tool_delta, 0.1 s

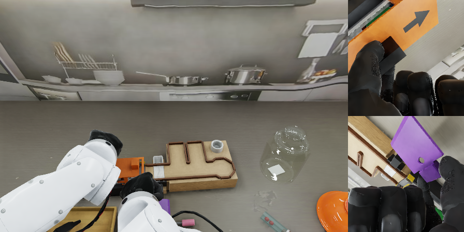R -70 589 307, 1 100 -1, 9 -1 -100, 23, tips -18 -132 176, -20 -173 175, -13 -137 112, 2 -131 102, 13 -132 90. L -171 584 430, 1 100 1, -13 -1 99, 13, tips 8 135 180, 2 165 177, 2 139 117, 13 138 107, 27 128 86. Camera 682, 1 68 73, 100 -1 0

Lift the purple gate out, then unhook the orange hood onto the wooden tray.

R493507526499506500477t500500500i500500500 L500500500500500500487t499500500i500500500
